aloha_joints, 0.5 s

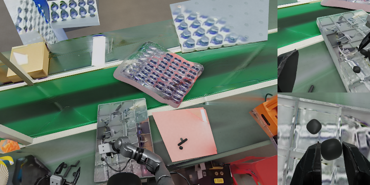R joints -62 2 50 18 -3 49 56, 237 136 66, -9 58 -81, 99 16 0, 24. L joints 17 18 76 -40 -21 47 -79, 161 288 199, 91 -32 -27, -32 -95 4, 80. Camera 63 -43 1138, 45 -2 -90, -7 -100 -1
[0.290, 0.319, 1.326, -0.700, -0.369, 0.820, -1.377, 1.00, -1.078, 0.026, 0.871, 0.321, -0.058, 0.855, 0.970, 0.30]

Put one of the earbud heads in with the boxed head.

[0.290, 0.319, 1.326, -0.700, -0.369, 0.820, -1.377, 1.00, -1.093, 0.046, 0.889, 0.339, -0.054, 0.851, 0.975, 0.00]
